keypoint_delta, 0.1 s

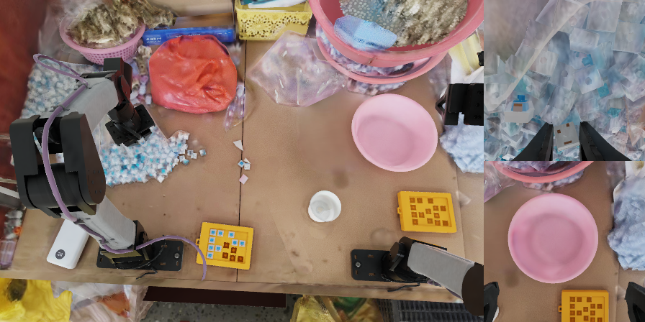R 409 543 288, 2 89 46, 100 0 -4, 90. L -270 803 332, 1 100 -4, 83 2 55, 17. Camera 842, 0 95 32, 100 0 0

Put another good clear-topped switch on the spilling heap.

R500500500500500500500500500 L499503501495499506503500512
